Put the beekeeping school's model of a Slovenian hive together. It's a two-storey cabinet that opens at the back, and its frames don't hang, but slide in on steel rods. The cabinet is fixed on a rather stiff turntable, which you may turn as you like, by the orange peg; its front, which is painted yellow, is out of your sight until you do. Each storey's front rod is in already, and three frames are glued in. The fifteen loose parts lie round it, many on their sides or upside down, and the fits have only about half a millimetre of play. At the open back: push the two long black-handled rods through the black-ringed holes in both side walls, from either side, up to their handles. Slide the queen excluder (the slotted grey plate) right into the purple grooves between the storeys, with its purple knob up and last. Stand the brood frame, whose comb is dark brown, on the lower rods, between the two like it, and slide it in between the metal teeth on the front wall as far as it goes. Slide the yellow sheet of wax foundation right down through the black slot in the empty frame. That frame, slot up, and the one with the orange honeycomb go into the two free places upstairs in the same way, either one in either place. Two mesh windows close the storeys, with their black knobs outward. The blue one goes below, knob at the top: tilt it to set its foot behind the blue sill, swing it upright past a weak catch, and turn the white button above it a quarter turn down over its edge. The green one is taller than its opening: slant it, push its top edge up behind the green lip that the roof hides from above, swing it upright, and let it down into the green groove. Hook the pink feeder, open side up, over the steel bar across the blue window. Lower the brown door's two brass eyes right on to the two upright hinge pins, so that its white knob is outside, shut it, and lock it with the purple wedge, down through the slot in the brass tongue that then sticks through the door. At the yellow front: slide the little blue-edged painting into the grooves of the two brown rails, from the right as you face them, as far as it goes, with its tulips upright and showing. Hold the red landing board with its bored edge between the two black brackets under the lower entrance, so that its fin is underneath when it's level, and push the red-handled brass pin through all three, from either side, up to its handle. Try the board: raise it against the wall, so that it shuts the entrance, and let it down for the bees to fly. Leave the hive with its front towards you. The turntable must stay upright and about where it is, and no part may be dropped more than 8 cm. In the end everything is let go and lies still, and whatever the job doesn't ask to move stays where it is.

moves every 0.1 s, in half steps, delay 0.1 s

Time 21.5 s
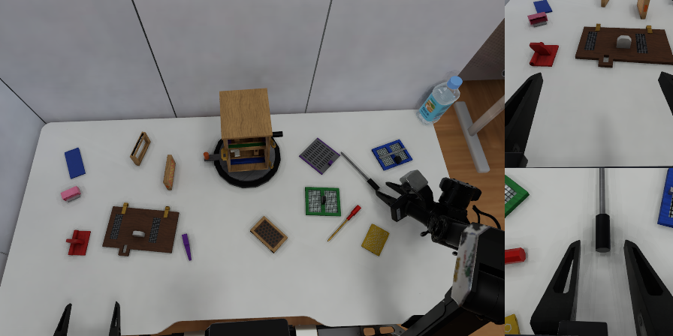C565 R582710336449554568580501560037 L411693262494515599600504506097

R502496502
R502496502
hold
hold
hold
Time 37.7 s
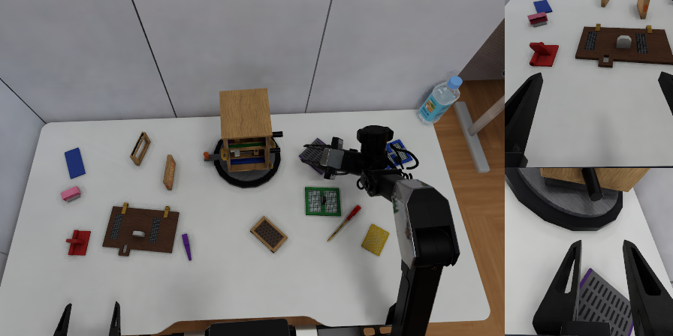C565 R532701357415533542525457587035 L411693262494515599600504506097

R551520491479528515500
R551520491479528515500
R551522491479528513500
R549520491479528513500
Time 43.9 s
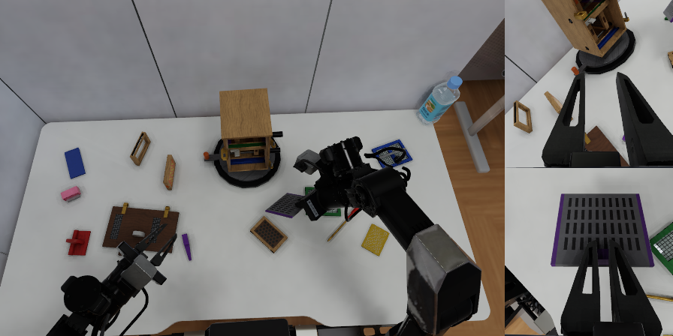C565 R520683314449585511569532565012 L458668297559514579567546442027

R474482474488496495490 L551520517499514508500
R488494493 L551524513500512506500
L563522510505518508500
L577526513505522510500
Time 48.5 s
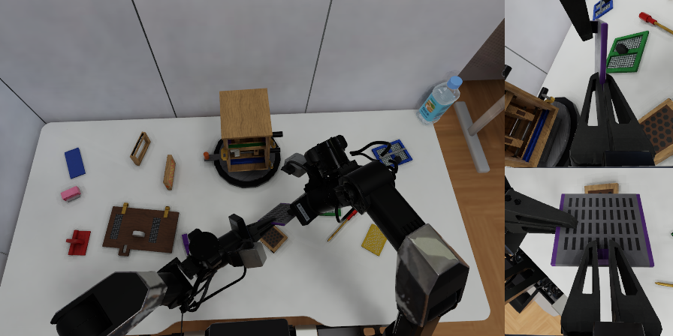C565 R517681311451587506568534565018 L509686306583515554534562430004

R500500500500500500511
hold
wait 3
R510482501
R522466501
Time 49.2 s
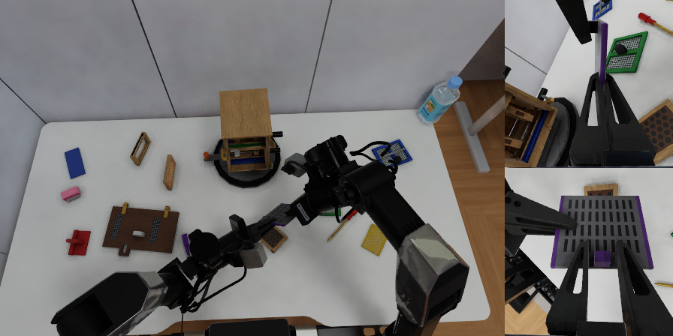C565 R518681310452587505568534565024 L509686306583515554534563430004

R526454502
R524452500
R512472501
R504490504
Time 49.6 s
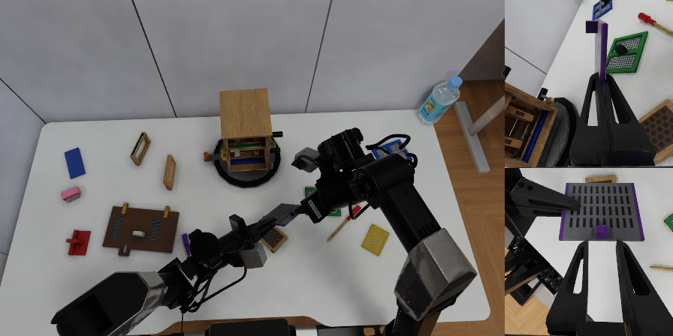C565 R522672310451587507568533565024 L509686306583515554534563430004

hold
hold
hold
hold
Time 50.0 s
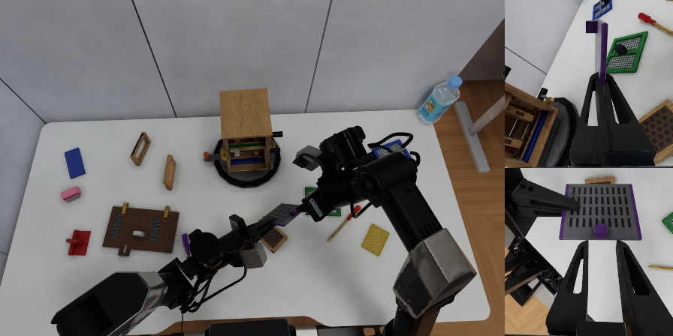C565 R522672310451587506568534565024 L509686306583515554534563430004

R494494494508500507511 L476486498510498505497
R489490489513500511511 L456476497517496509497
R489486481515502513506 L448468499518496507497
R491488483511500509500 L460470499512496503497
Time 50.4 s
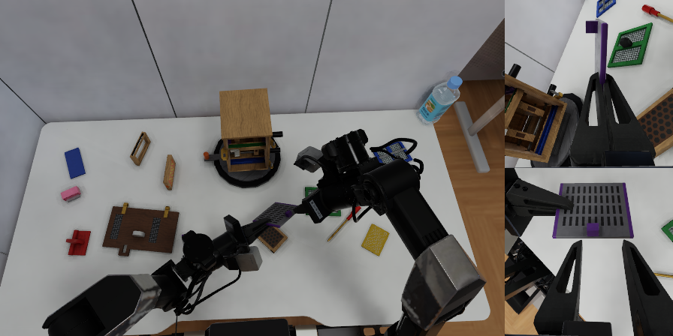C565 R520671310446583513567533567034 L504684306581515556532570436004

R487488481515500511500 L478482501506498500497
R483486483519502515500 L492492499
R489490481513502511500 L496500500
R491498489508500507500
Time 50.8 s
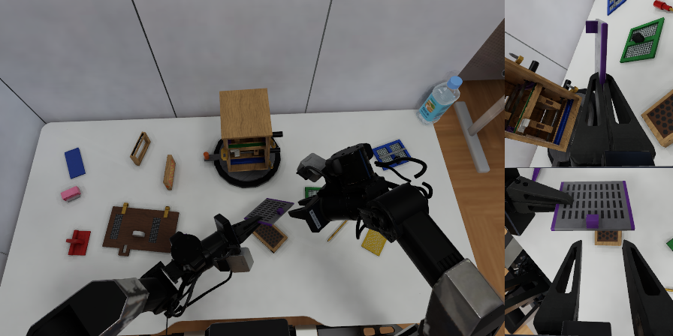C565 R518668307439576522565531569034 L501682306581513557532572438004

R488510497
R488516499502500502500
R488512501
R490512499
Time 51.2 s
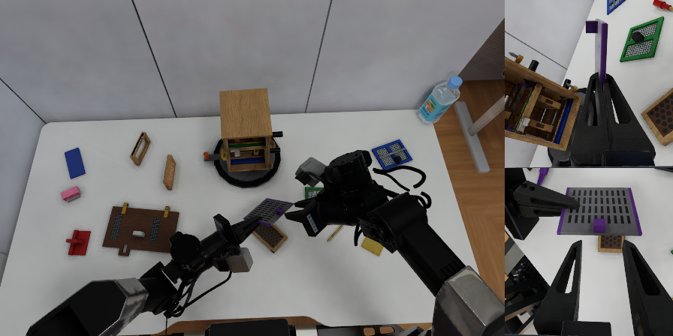C565 R516670308438575524564531570034 L501682306581513557532572438004

R488510501504500500500
R492508499
R496504498
hold
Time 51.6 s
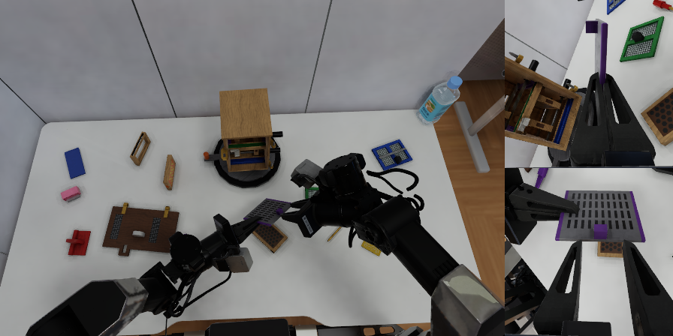C565 R514672308438574524564531570034 L501682306581514557532572438004

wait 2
R492508501500502500493
R486516503500502500493
R486520503
R490520503
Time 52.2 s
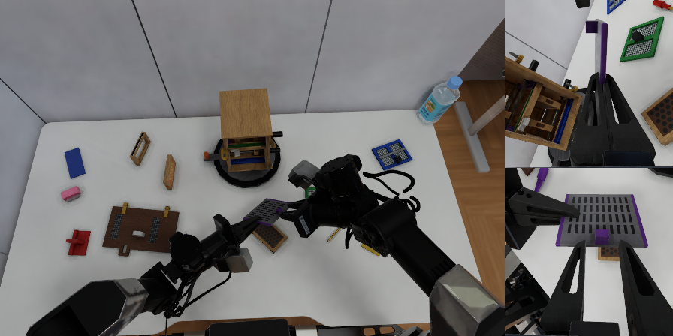C565 R512673308438574526565530570028 L501682306581513557532572438004

R490518503
R490516503
R490514503
R490514503
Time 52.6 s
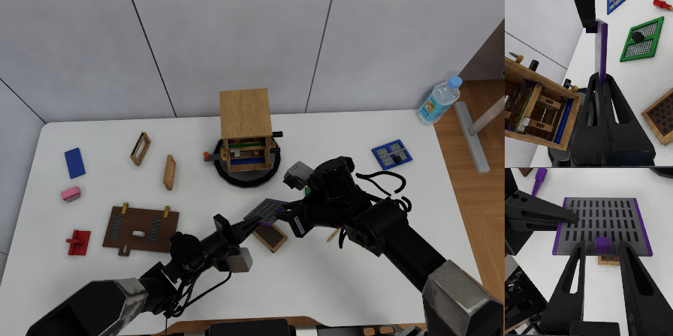C565 R511676309438574526565530570028 L501682306581513557532572438004

R494510502498500500471
R498504500498500500472
R500502500500500500486
R500502500500500500489
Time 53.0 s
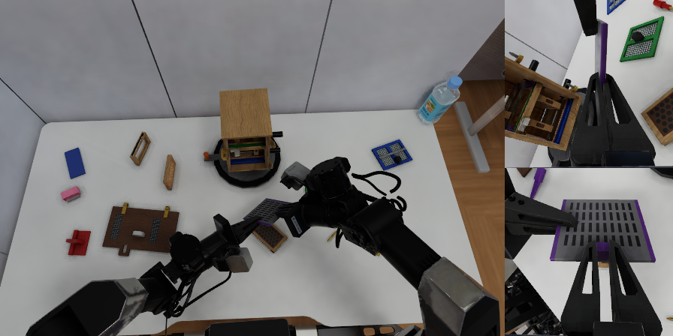C565 R510677309438574525565530570012 L501682306581513557532572438004

R500502500500500500489
R500502500498500500489
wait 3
L500498500500500500514
L500498500500500500514
L500500500500500500510
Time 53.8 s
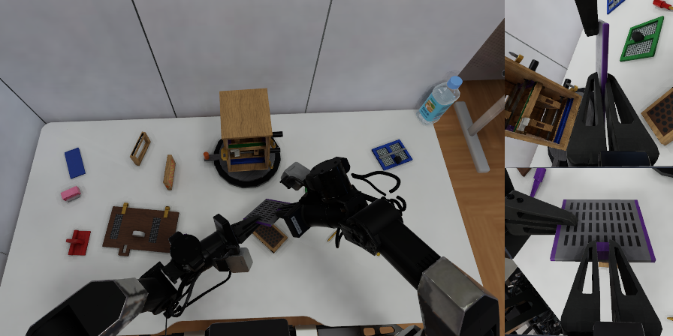C565 R510678309438575524565531569012 L501681306581513557532572438016

R498496500
R498496500
hold
L479498483
L458494467
L436486472496492496500
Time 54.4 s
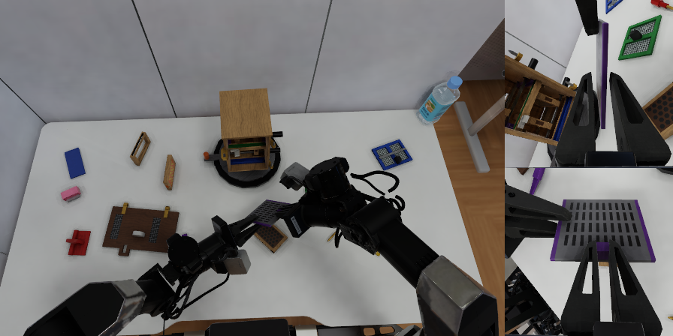C565 R510678309438575524565531569012 L496682302581515557532571437017

L425480483493484490500
L445484490495486492500
R493500508512510501490 L442486498491482489500
R487502515522520501490 L432488504485476485500
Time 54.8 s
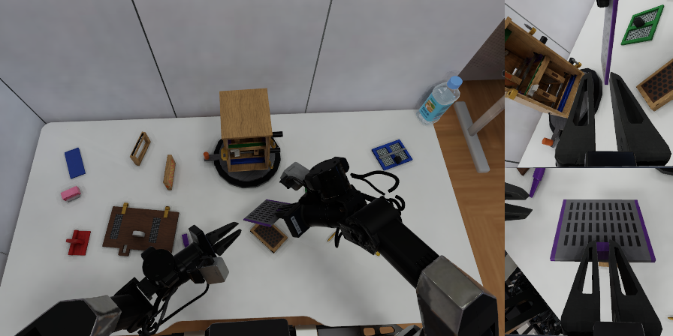C565 R509677311439573530568529568012 L486680300576514563541565436017

R488504503518514501490 L442490504491480489500
R486508501516514501490 L442488502491480487500
R485508511522522501490 L431490506485474485500
R486508503516514501490 L444490504491480489500
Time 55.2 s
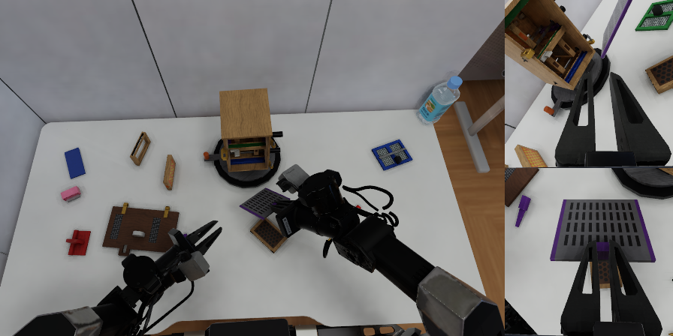C565 R507678314444567549577520561012 L474679302567514573557554438017

R486510501516514499490 L442486502491480489500
R485508511522522499490 L430490503485476487500
R484510503516512501490 L442488502491480489500
R484512503516512501490 L440484502493478488500
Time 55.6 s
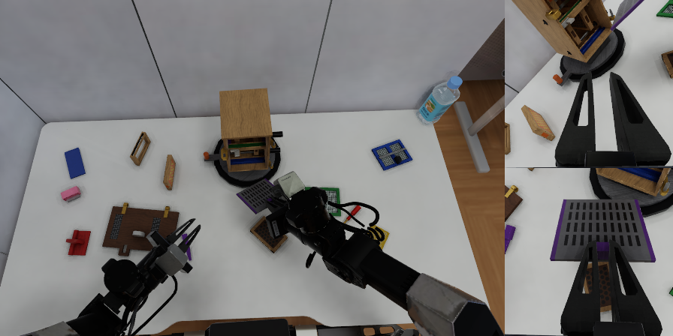C565 R504678315449559563583514554012 L463677302558516580568545442017

R487512513520522499490 L429488505487474485500
R486514505514514499490 L444488504491480489500
R484516505516514499490 L442484502493480488500
R485512511522522499490 L432486504487476485500
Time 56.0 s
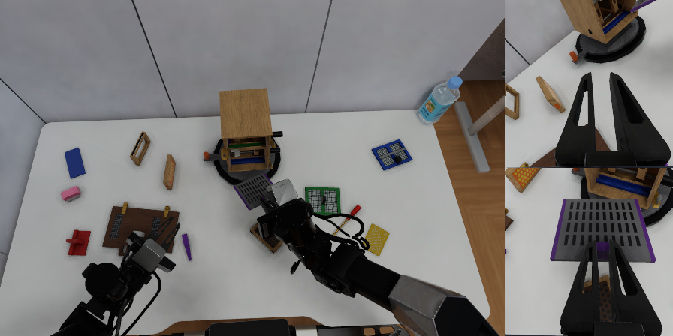C565 R502679319461547579591507541012 L450678303546521586581531450017

R484510505516514499490 L444486504491480489500
R482516505514514497490 L442480504493480488500
R485512511520520497490 L432486504487476485500
R484510505516514499490 L444488504491478489500
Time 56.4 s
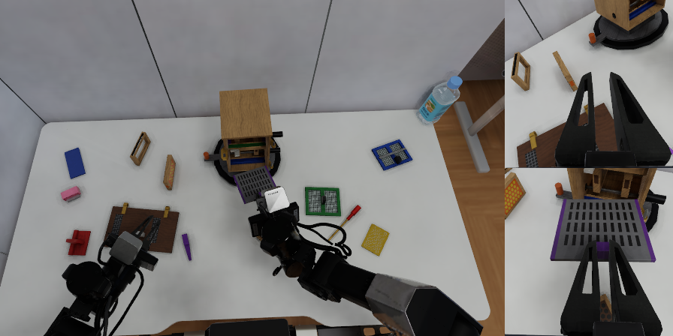C565 R500679321470536588595504530012 L440677304536526590589521458017

R486518505514514497490 L444484504493480490500
R487512509518518499490 L442488504489480487500
R485510509516516499490 L440488504491478489500
R481512515518516499490 L466488502498488496500
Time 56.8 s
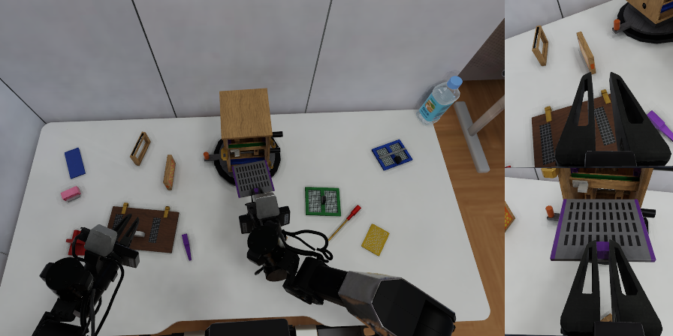C565 R497680324483524596598500518012 L429675305526530592595511470017

R481504521522518501490 L488494499
R483508517516516501490
R489508517506508500490
R495504518
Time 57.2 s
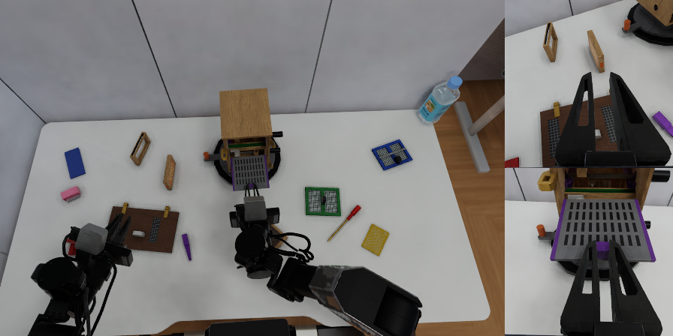C565 R494682327490515598600500510012 L428675305525530592595511471017

R499498518502502500490
R503502518
R501506516
R501504516502502498490
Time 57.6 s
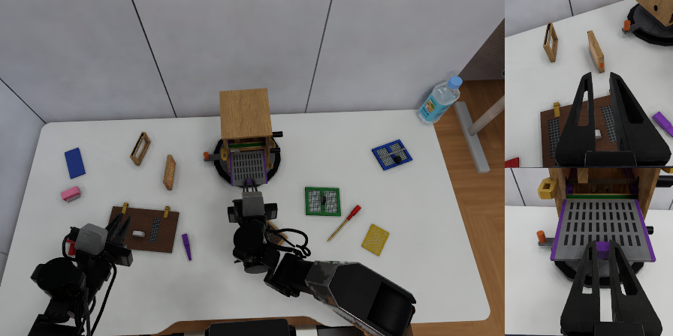C565 R494681330491514599600500509012 L428674305525529592595511471017

R501502514
R501502508
R502502504
hold
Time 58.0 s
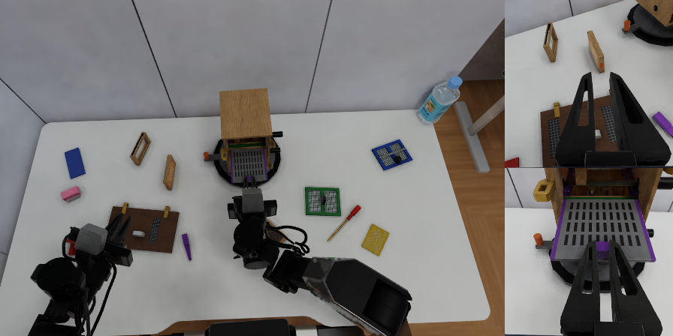C565 R494681331492513599600500509012 L428674305525529592595511471017

hold
R502504506498502498490
R501508510
R501510510496500498490
R499508512498500500490
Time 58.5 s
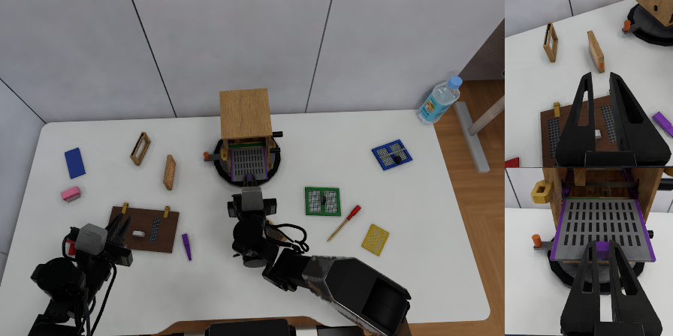C565 R494682333492514599600499508012 L428674305525529592595511471017

R499504514
R501502514
R501506514
R501506514
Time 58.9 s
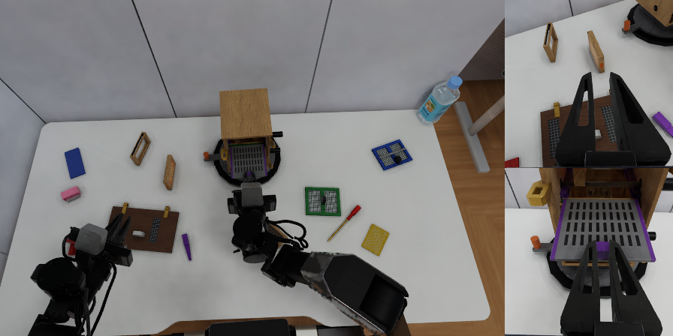C565 R494682335492514599600500508012 L428674305525529592595511471017

R501508514498500498490
R499508512
R499506512496502498490
R499504514494502498490
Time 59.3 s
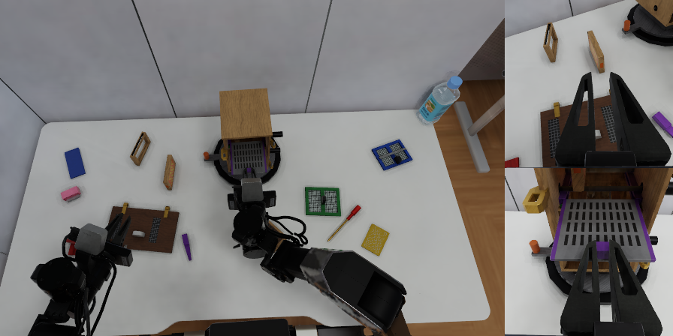C565 R494682337492515599600500508012 L428674305525529592595511471017

R501504514
R501504514496500500490
R501504514494500500490
R501504516
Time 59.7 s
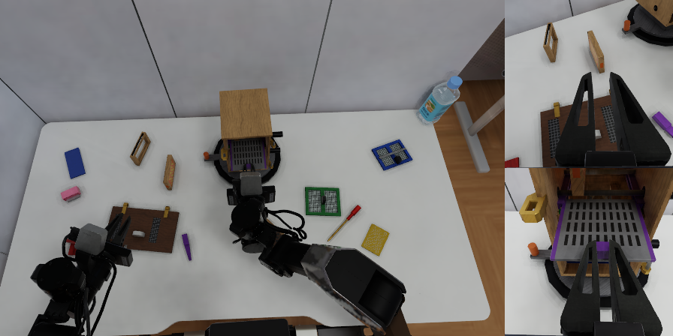C565 R493682340492517598600501508012 L428674305525529592595511471017

R501506516498500496490
R501506514
R499506514
R499506514
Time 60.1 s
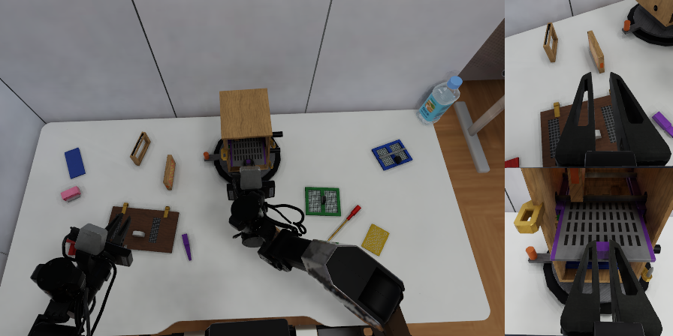C565 R493682343492518598600500508012 L428674305525529592595511471017

R501506514
R501506514
R501506514
R501506514
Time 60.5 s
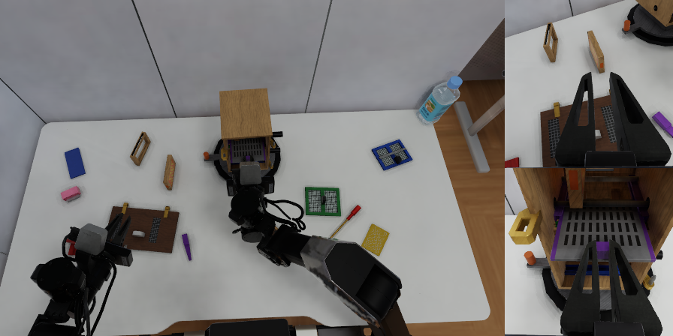C565 R493682346492518598600500508012 L428674305525529592595511471017

R499506514
R499506516
R501506514
R501506514
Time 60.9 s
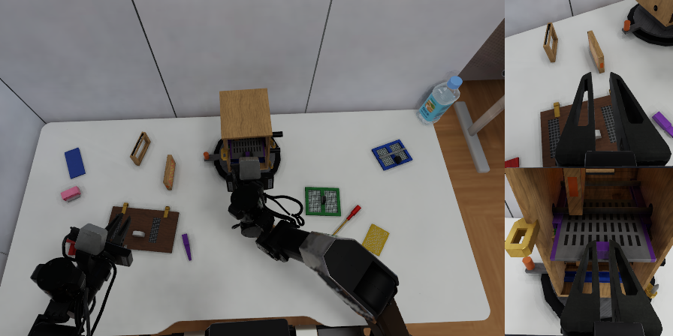C565 R493682348492518598600500508012 L428674305525529592595511471017

R501506514
R499506512
R499506514
R499506516
